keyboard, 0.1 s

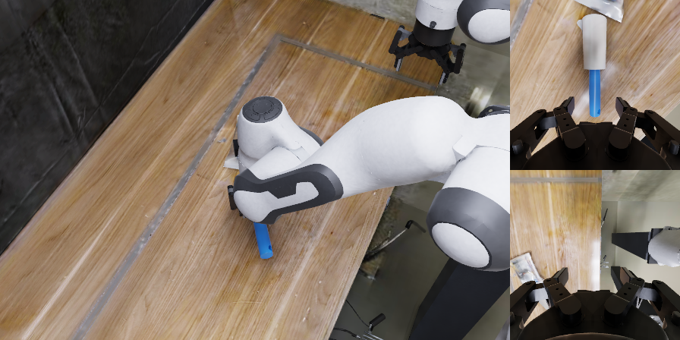R 349 861 859, 2 100 1, 90 -1 -44, 85. L 13 1048 637, 0 100 0, 99 0 16, 68. Camera 1158, 0 82 58, 100 0 0

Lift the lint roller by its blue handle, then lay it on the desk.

L> f3 q1
